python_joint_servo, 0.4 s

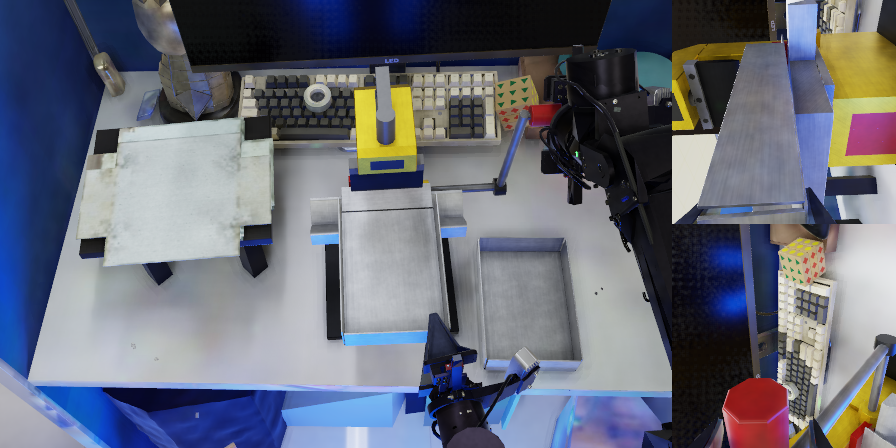R joints 11 120 139 -58 7 97, 560 -219 317, 76 1 -65, -65 0 -76, 40. L joints -66 129 74 64 -75 99, 361 -66 169, 98 17 0, 0 1 -100, 40. Camera 3 3 1011, 52 5 -85, -2 -100 -7
right.servo_j([0.193, 2.097, 2.430, -1.005, 0.121, 1.685])
right.gripper.move(0.040)
left.servo_j([-1.153, 2.253, 1.289, 1.109, -1.312, 1.730])
left.gripper.move(0.040)

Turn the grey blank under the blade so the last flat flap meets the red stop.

right.servo_j([0.194, 2.093, 2.426, -1.011, 0.120, 1.686])
right.gripper.move(0.000)
left.servo_j([-1.156, 2.251, 1.294, 1.112, -1.307, 1.734])
left.gripper.move(0.065)
